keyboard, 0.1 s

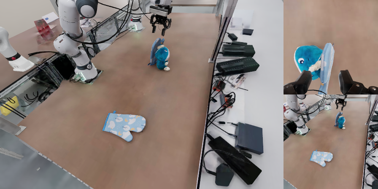R 77 434 968, -20 98 -2, -87 -17 46, 51. Camera 730, -8 75 65, 99 11 0

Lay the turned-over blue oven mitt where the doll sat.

> d1 s3 i1 e2 x1
